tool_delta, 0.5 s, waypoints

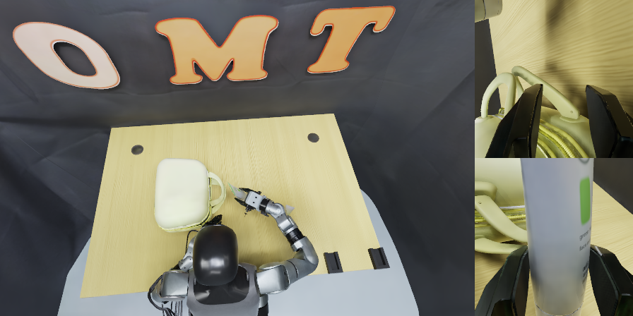R 16 1007 420, -83 25 49, 42 -29 86, 37. L -62 1069 333, 43 55 72, -12 82 -56, 29. Camera 1156, 1 86 51, 100 -1 0

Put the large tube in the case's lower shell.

R505508499499500499487 L496478502512487516501
